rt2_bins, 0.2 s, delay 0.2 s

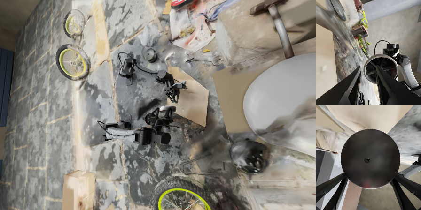R 468 -125 211, 19 89 -42, -96 7 -28, 97. L 521 -62 146, 26 -96 8, -28 0 96, 35. Camera 734 -173 842, -44 11 -89, 90 1 -44

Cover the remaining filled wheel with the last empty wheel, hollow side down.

0 107 123 123 97 94 151 109 137 148 138 154 130 152 162
